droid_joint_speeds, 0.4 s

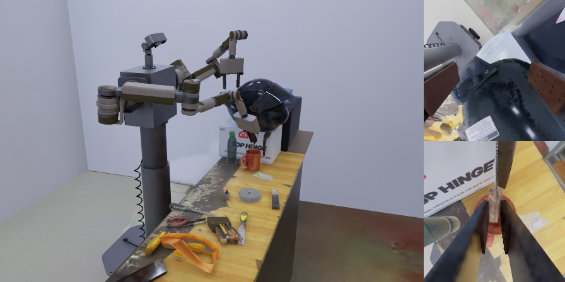R joints -7 111 -58 -107 -65 -157, 499 214 172, 24 37 -90, 85 -53 1, 13. L joints -36 14 -110 68 -120 4, 289 470 406, -1 0 -100, 69 72 -1, 84. Camera 935 -1682 872, -32 88 -34, 94 34 0

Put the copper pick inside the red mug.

[-0.14, 0.00, 0.02, -0.13, 0.03, -0.01, 0.93, 0.00, 0.00, 0.00, 0.00, 0.00, 0.00, 0.00]
